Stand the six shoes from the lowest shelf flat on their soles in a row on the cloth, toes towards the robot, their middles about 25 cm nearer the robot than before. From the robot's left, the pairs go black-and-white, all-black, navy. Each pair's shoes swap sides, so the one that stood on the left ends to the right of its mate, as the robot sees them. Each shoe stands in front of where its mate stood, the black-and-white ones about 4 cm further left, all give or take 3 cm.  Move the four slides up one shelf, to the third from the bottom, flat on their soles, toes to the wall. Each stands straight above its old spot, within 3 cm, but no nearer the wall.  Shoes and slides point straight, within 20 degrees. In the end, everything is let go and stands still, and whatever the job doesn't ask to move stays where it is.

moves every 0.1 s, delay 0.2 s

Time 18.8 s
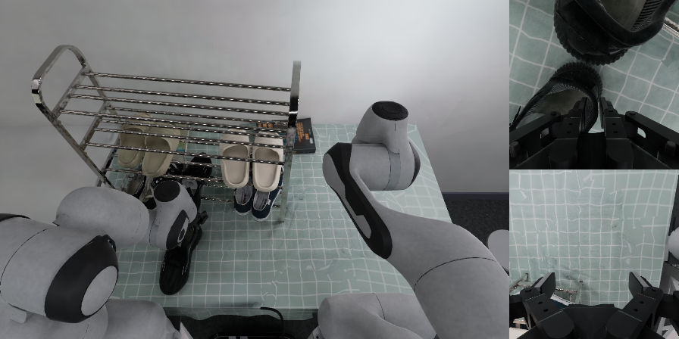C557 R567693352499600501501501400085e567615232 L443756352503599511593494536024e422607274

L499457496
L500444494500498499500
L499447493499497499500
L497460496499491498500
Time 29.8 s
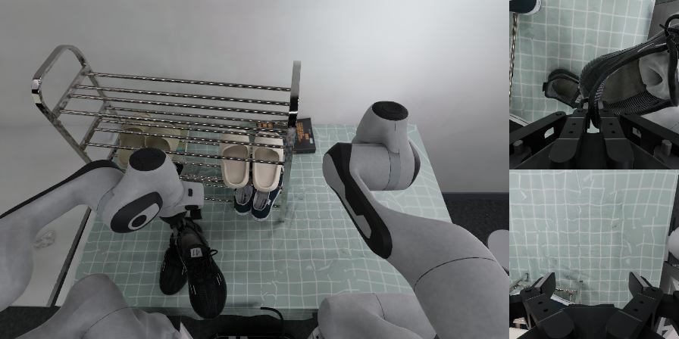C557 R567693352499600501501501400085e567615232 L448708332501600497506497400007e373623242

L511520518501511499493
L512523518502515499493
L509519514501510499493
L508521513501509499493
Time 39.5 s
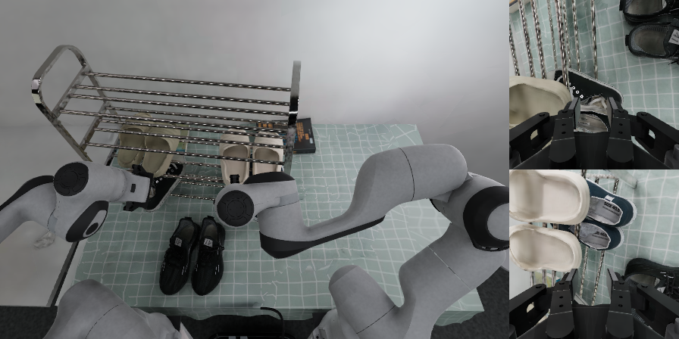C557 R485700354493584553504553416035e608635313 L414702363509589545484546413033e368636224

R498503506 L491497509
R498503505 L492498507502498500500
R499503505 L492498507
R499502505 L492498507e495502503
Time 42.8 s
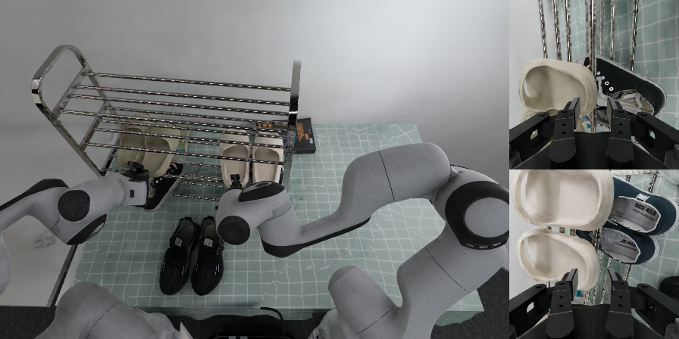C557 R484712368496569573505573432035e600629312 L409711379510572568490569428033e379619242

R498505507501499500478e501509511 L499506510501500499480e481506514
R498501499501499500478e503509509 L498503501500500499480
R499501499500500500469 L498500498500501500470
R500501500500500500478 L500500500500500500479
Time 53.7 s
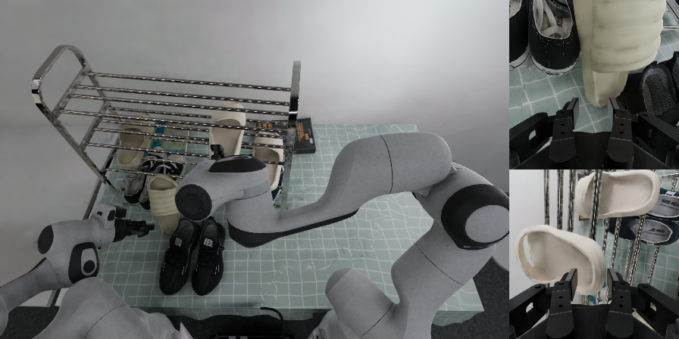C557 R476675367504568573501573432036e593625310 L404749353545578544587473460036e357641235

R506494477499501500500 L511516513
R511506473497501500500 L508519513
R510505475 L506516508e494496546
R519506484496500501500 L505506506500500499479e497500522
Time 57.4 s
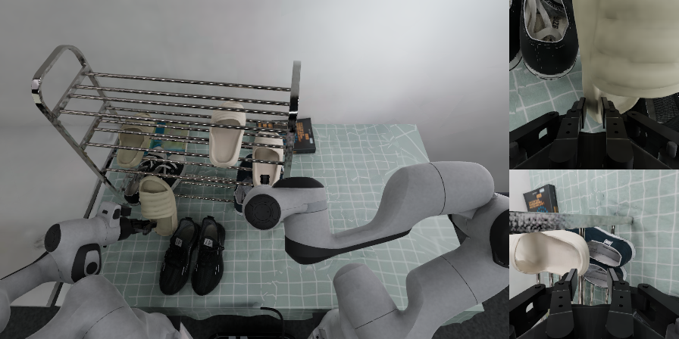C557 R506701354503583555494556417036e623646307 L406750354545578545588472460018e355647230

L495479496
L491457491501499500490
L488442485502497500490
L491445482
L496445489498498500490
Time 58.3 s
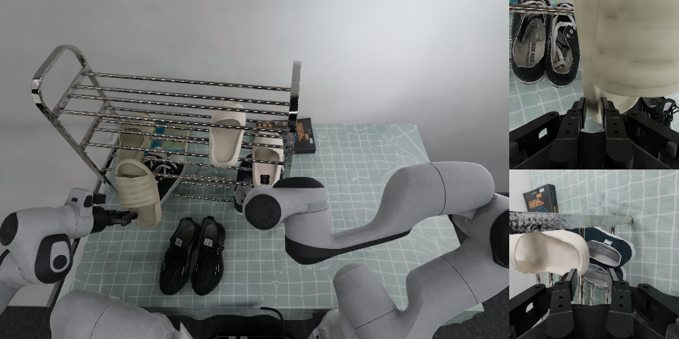C557 R506701354503583555494555417036e624646307 L400713347542579545590471467018e373663201

L498443493493496499490
L499442494493496499490e496480510
L498442494493496500490e500473511
L497443495492496500490
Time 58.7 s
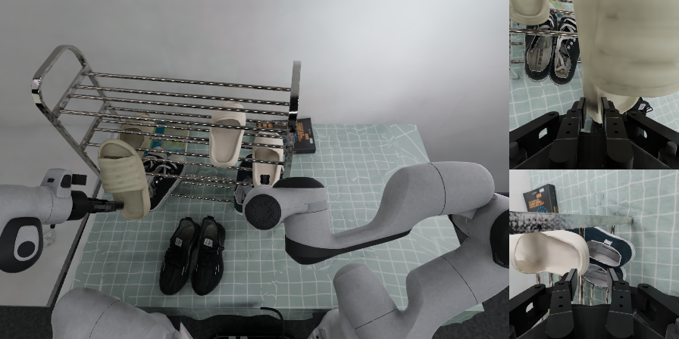C557 R506701354503583555494555417036e624646307 L399689344540583540591468475018e372662202

L497443497491496499490
L498442501490496498490
L498442504489496498490
L499443509488496498490
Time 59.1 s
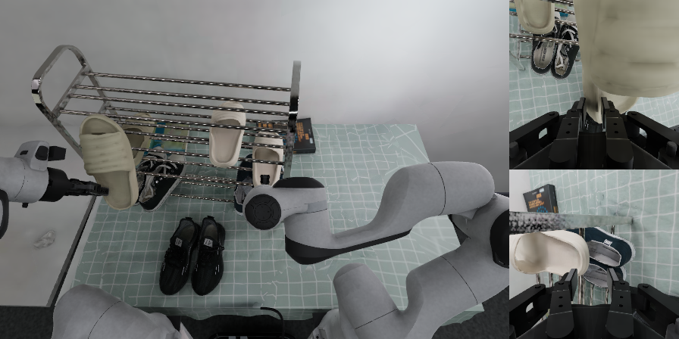C557 R506701354503583555494555417036e624646307 L399665343538587532593465485018e372648210

L498444513487497497490e509450543
L499448521485497495490e511448555
L499449526483497494490
L500457534482498494490
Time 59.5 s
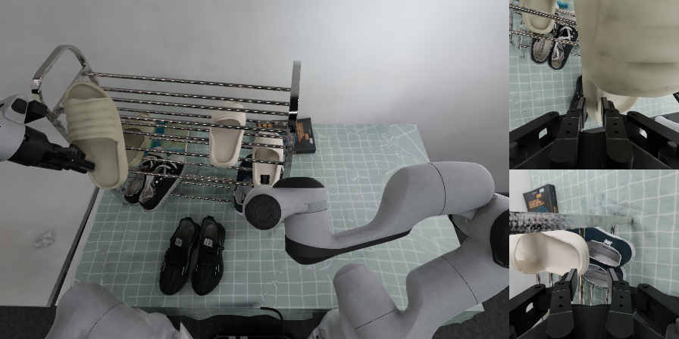C557 R506701354503583555494555417036e624646307 L400643348540590517592460498018e375630228

L499462537482498493490
L498472536483498493490
L497477531485499494490
L497483524489499495490
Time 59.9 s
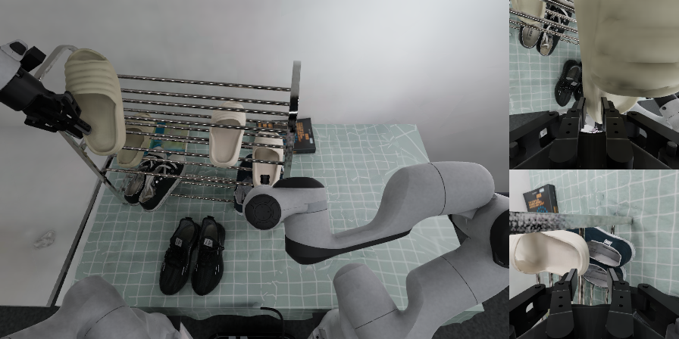C557 R506701354503583555494555417036e624646307 L402628362547588495588454512018e384615256

L495495521491499496490
L496499517493499497490
L495498514494500497490
L498497515494499497490
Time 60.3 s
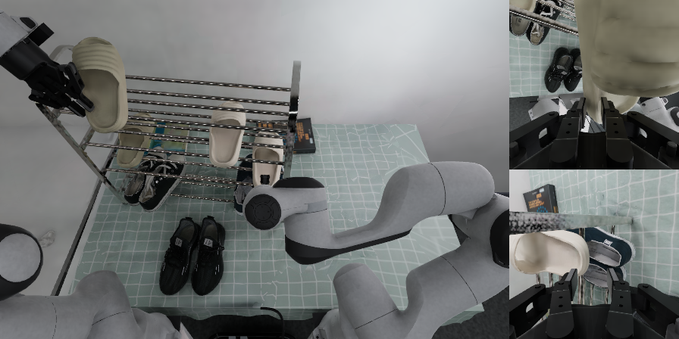C557 R506701354503583555494555417036e624646307 L403625371551584482585452520018e392611278

L496501511494499497490e471514520
L494506513494499497490
L494512513495499499490
L498518514495500500490
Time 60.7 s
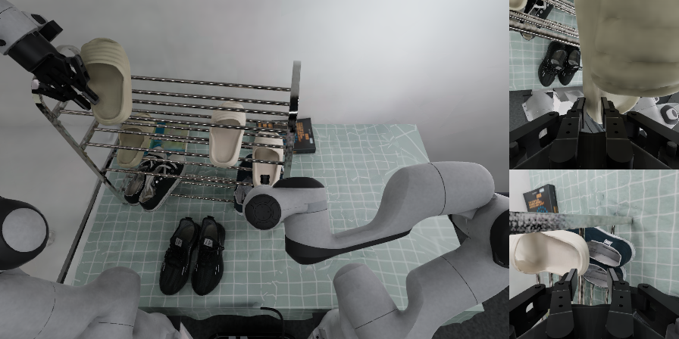C557 R506701354503583555494556417036e624646307 L403625377555580476583449524018e388615289

L498524514495499499490
L495519512496498499490
L494508506
L497508503
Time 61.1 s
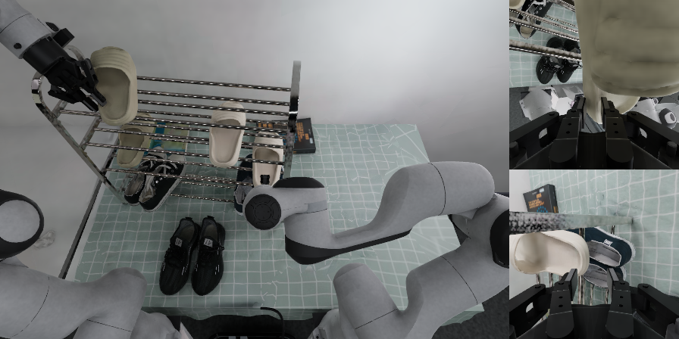C557 R506701354503583555494556417036e624646307 L403632382557577471582450527018e383619294

L497510501499500500490
L496513501
L496512502
L496509502
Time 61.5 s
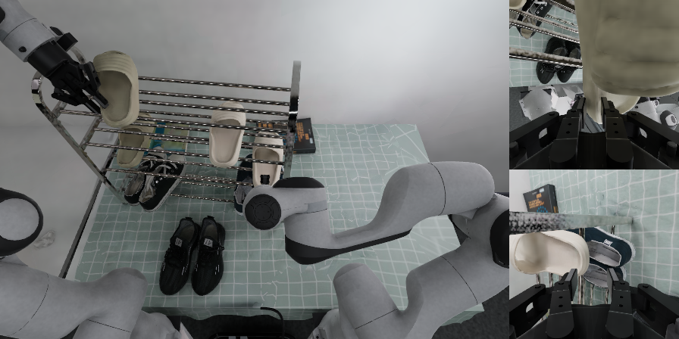C557 R506701354503583555494556417036e624646307 L404635382556577469582450527018e382619295

L497508501
L497509501499499500490
L497508501
L497505501
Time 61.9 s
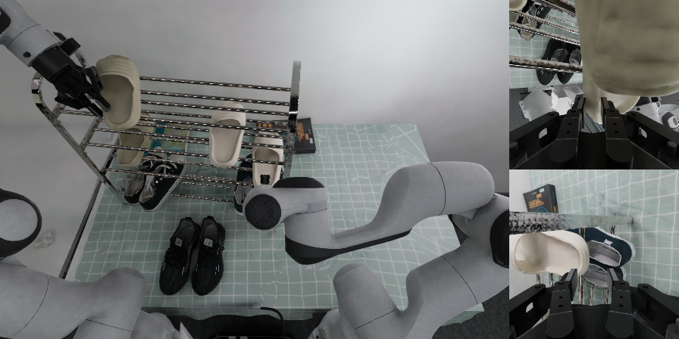C557 R506701354503583555494556417036e624646307 L404638383557576469582450527018e382619294

L497502501
L497502501
L497502501
L497502500
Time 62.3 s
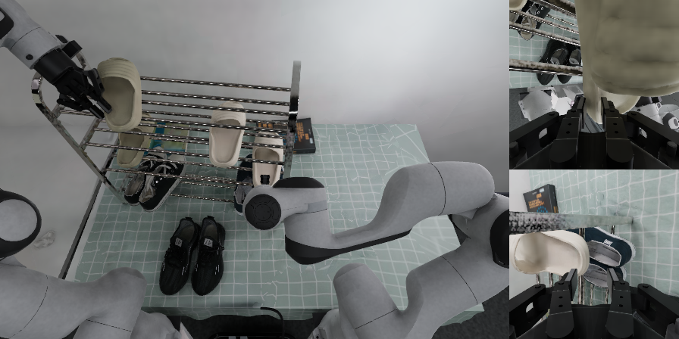C557 R506701354503583555494556417036e624646307 L403639383557576469582450528018e382619294

L497502500
L497502500
L497501501
L497501501
L497501500
L498501500
L498501500
L498501500
L498501500
L498501500
L498501500
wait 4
L500500501500500500518
L500500501500500500518
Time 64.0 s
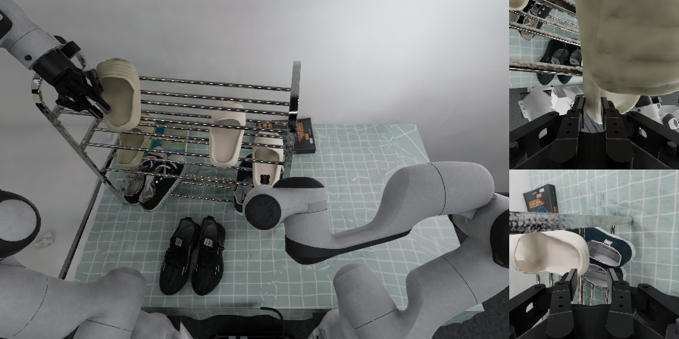C557 R506701354503583555494556417036e624646307 L403640383557576469582450528018e382619294

L499498501500500500518
L497496502500500500511
L489486506
L482476509
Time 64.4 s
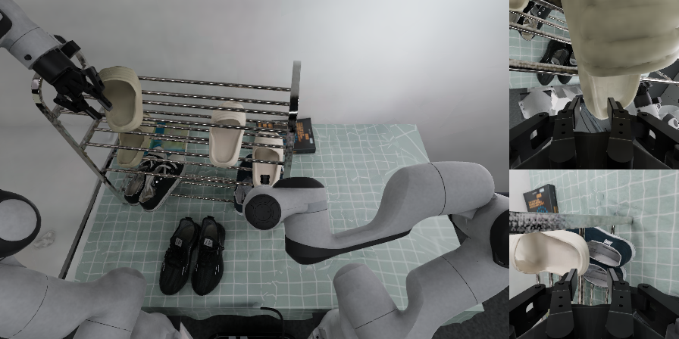C557 R506701354503583555494556417036e624646307 L402639383557576470582450528036e381621296

L489471495503502501500
L500473478506504503500
L509483474511507508500
L511493484514509508500
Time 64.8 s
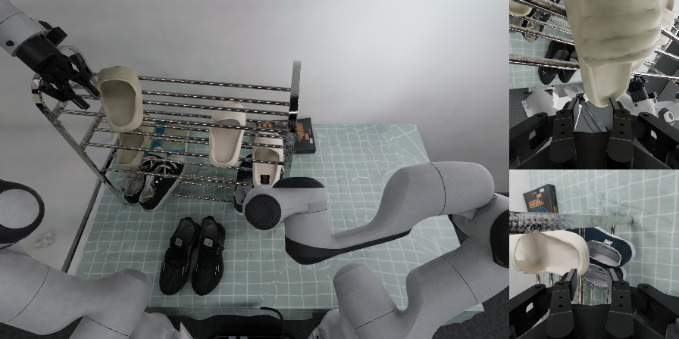C557 R506701354503583555494556417036e624646307 L398629382556578471583449523036e382622299

L509502493514510506500
L507503493513510506500
L506499492511508506500
L507500495507506505500
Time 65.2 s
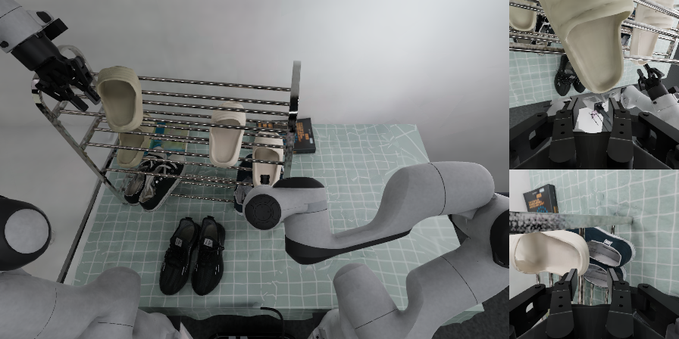C557 R506701354503583555494556417036e624646307 L402627377545587480589455503036e391613286

L506500495509508505500e484499473
L505500493512510506500e469503465
L509501492513511507500
L510505493512512509500
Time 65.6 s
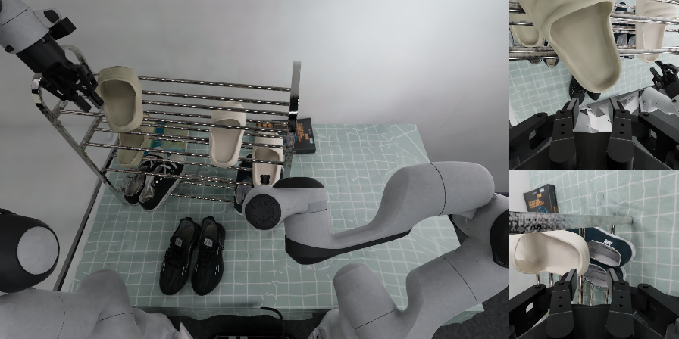C557 R506701354503583555494556417036e624646307 L405626375534594490592465482036e395610276

L510505495512512510500
L509501493511512509500
L507501493510512509500
L508502494510512510500
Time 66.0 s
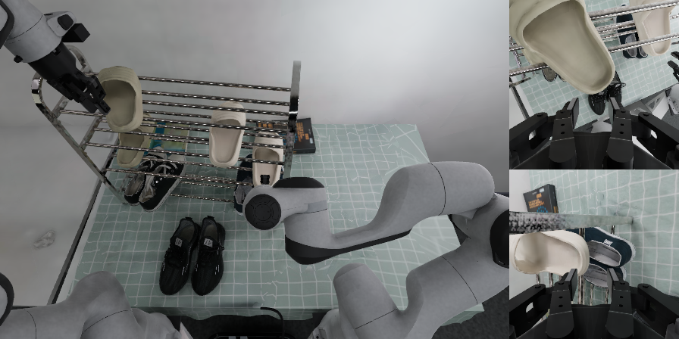C557 R506701354503583555494556417036e624646307 L409627372521598502590481460036e387612265

L510502494510513510500
L508502494510513510500
L507502494509512511500
L508502494509512511500
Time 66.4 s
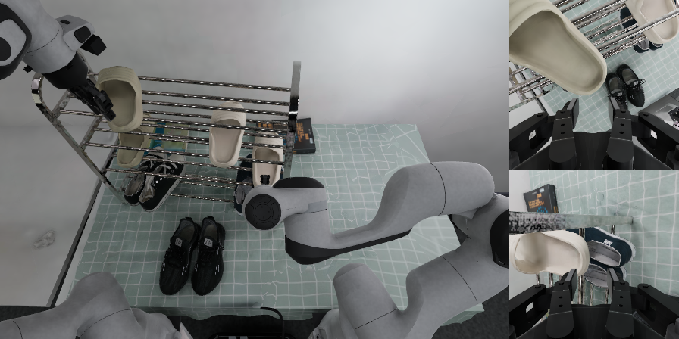C557 R506701354503583555494556417036e624646307 L413627370508599513581501442036e382614258

L509501494508512512500
L508501494508512512500
L508501494508512512500
L508501494507512512500
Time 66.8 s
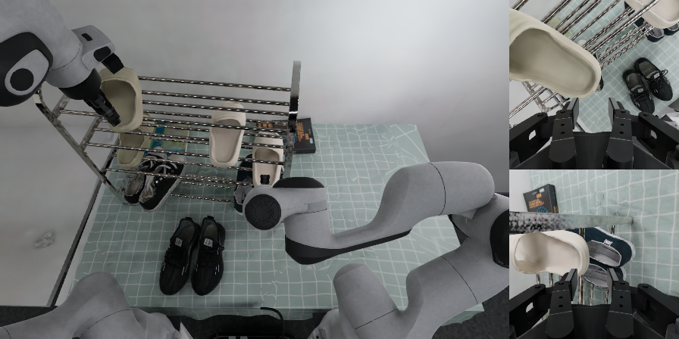C557 R506701354503583555494556417036e624646307 L416628367495597524567521429036e379616253

L507501494507512513500
L504500497504506508500
L505500497504505506500
L503500498503507508500
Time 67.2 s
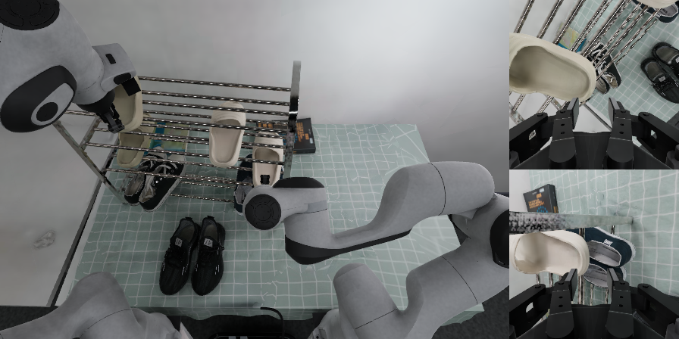C557 R506701354503583555494556417036e624646307 L420628365484592535551538423036e376618249

L506500496505507509500
L506500495504506509500
L504499496504507509500
L505499496504507509500
